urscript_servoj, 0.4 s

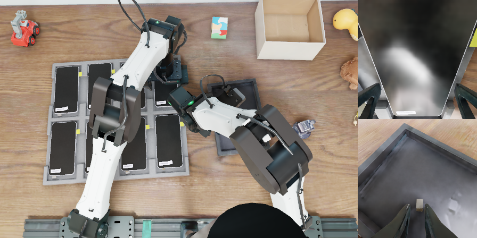R joints 40 119 70 -41 44 91, 345 -121 23, 43 -56 -71, -78 -63 2, 19. L joints -23 147 129 -78 3 -25, 430 69 20, -12 -1 -99, 6 -100 0, 92. Camera 18 15 885, 33 1 -94, 0 -100 -2
servoj([0.6940, 2.0818, 1.2133, -0.7233, 0.7757, 1.5822]) # right
rq_move(201) # right
servoj([-0.3942, 2.5686, 2.2553, -1.3687, 0.0546, -0.4336]) # left
rq_move(1) # left

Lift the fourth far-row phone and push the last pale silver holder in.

servoj([0.6923, 2.0932, 1.1970, -0.7073, 0.7750, 1.5990]) # right
rq_move(200) # right
rq_move(0) # left
